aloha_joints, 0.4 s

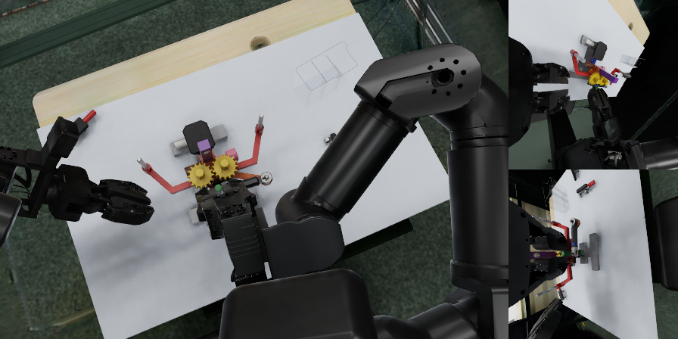R joints -110 -20 117 -141 30 42 82, 355 7 148, 52 -2 -85, 9 100 3, 13. L joints -76 60 -72 -103 55 53 -73, 378 142 165, -32 -72 -62, -86 -5 51, 14. Camera 131 40 1046, 25 -12 -96, -39 -92 1
[-1.324, 1.047, -1.252, -1.791, 0.962, 0.918, -1.267, 0.18, -1.920, -0.346, 2.036, -2.458, 0.521, 0.737, 1.435, 0.16]

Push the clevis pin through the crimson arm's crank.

[-1.324, 1.047, -1.252, -1.791, 0.962, 0.918, -1.267, 0.19, -1.902, -0.342, 2.018, -2.423, 0.481, 0.723, 1.433, 0.00]
